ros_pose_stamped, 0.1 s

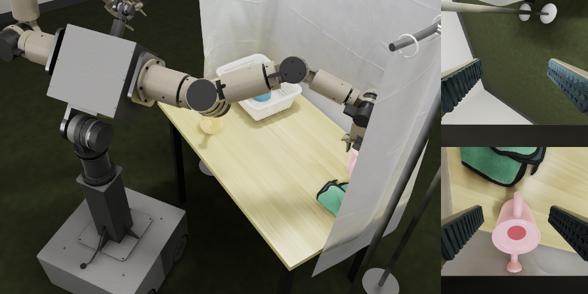R 380 -926 145, 15 -4 -99, 24 97 0, 75. L 600 128 314, 60 -17 -78, -65 47 -60, 75. Base. Camera -845 -940 1349, 63 29 -72, 42 -91 0
right_pose: {position: {x: 0.3800, y: -0.9262, z: 0.1451}, orientation: {x: 0.123, y: 0.990, z: -0.011, w: 0.075}}
right_gripper: {position: 0.0753}
left_pose: {position: {x: 0.5997, y: 0.1278, z: 0.3142}, orientation: {x: -0.458, y: 0.825, z: -0.236, w: 0.234}}
left_gripper: {position: 0.0755}
base: {forward: 0.0000, left: 0.0000, turn_left: 0.000}

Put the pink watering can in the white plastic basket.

right_pose: {position: {x: 0.3766, y: -0.9274, z: 0.1437}, orientation: {x: 0.133, y: 0.988, z: -0.009, w: 0.074}}
right_gripper: {position: 0.0756}
left_pose: {position: {x: 0.5997, y: 0.1279, z: 0.3142}, orientation: {x: -0.458, y: 0.825, z: -0.236, w: 0.233}}
left_gripper: {position: 0.0756}
